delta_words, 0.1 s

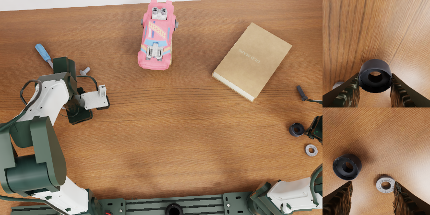R 475 835 195, -4 99 10, 85 9 -51, 58. L -267 848 282, -1 100 3, 34 3 -94, 44. Camera 886, -1 94 33, 100 1 0

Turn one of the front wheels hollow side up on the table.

R right 12 up 12 near 13 tipnear 2 ccw 3 tipright 3 close 1 L left 1 down 5 near 3 tipnear 1 cw 2 close 11
